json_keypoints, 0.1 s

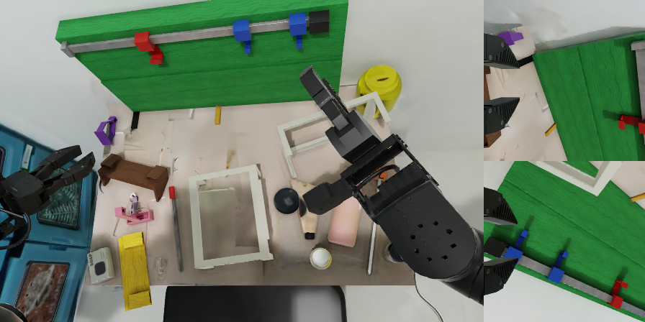R 482 -214 291, 89 40 -22, 1 46 89, 47. L 400 324 180, 75 -35 -56, -42 -91 0, 40. Camera 150 -205 829, 32 21 -93, 3 -98 -21
{"right": {"points": [375.5, -261.6, 316.5, 482.3, -229.1, 261.2, 482.6, -198.2, 320.1]}, "left": {"points": [309.8, 366.5, 247.1, 387.1, 296.9, 180.2, 412.7, 351.4, 180.1]}}

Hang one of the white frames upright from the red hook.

{"right": {"points": [348.5, -253.4, 316.4, 450.5, -224.1, 252.3, 448.4, -182.4, 297.8]}, "left": {"points": [309.8, 366.6, 247.0, 386.8, 296.4, 180.1, 412.9, 351.8, 180.0]}}
